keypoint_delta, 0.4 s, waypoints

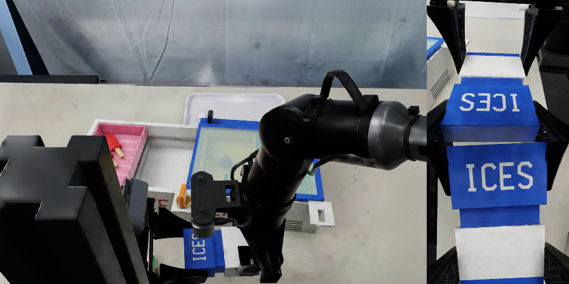R 42 459 298, -20 98 3, -9 -5 100, 63. L -24 467 293, 95 28 10, 9 4 -100, 63. Camera 592, 0 66 75, 100 0 0

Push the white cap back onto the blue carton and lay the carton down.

R506503498493498537500503455 L500500499497496541505499460
